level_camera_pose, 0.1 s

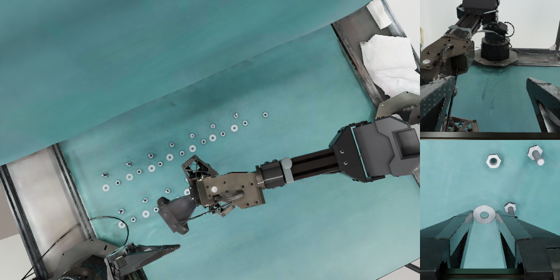R 2 712 -36, 3 100 2, -64 0 77, 19. L -45 453 -161, 89 -3 45, 45 -1 -89, 62. Camera 760, 0 99 11, 100 0 0
R500678241503600502436500577019 L489613210589497545545499411062

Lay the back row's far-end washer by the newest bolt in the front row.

R500676240500600501437499577000 L489613210589497545545500411062
